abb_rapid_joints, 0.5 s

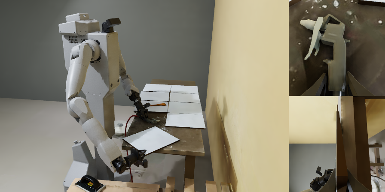R joints -22 -49 49 41 -85 -50 83, 542 -428 5, 42 91 1, 0 1 -100, 10. L joints 2 35 -53 -116 54 39 -45, 395 11 12, 59 -25 -77, -40 -91 -1, 29. Camera 1008 -1716 877, -32 88 -34, 94 34 0
T_ROB_R: MoveAbsJ [-22.2,-49.1,48.8,41.3,-84.8,-49.6,83.3], vmax, fine, tool0;
T_ROB_R: g_MoveTo 10.2;
T_ROB_L: MoveAbsJ [1.9,34.7,-52.8,-116.3,53.9,39.3,-44.9], vmax, fine, tool0;
T_ROB_L: g_MoveTo 28.9;

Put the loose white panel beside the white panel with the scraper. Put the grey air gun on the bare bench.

T_ROB_R: MoveAbsJ [-22.3,-49.2,48.9,41.2,-84.8,-49.6,83.4], vmax, fine, tool0;
T_ROB_R: g_MoveTo 0.0;
T_ROB_L: MoveAbsJ [2.4,37.8,-52.7,-122.2,55.3,43.6,-43.6], vmax, fine, tool0;
T_ROB_L: g_MoveTo 0.0;
